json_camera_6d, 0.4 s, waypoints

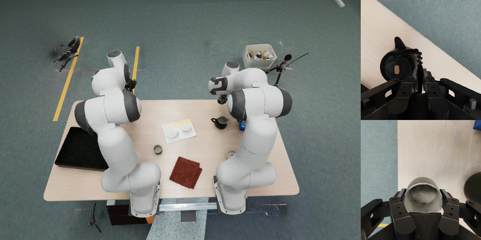R 290 -147 1309, 2 48 88, 4 88 -48, 54. L -335 -186 1248, 1 47 88, 80 -53 27, 8. Camera 1186, -2 -47 -88
{"right": {"position": [0.290, -0.147, 1.309], "rotation": [0.999, -0.038, 0.003, 0.035, 0.878, -0.477], "gripper": 0.054}, "left": {"position": [-0.335, -0.186, 1.248], "rotation": [-0.598, -0.702, 0.386, 0.802, -0.532, 0.273], "gripper": 0.008}}

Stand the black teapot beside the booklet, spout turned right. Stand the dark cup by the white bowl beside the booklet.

{"right": {"position": [0.282, -0.146, 1.296], "rotation": [0.999, -0.038, 0.002, 0.035, 0.880, -0.474], "gripper": 0.014}, "left": {"position": [-0.331, -0.184, 1.237], "rotation": [-0.562, -0.726, 0.396, 0.827, -0.501, 0.255], "gripper": 0.000}}
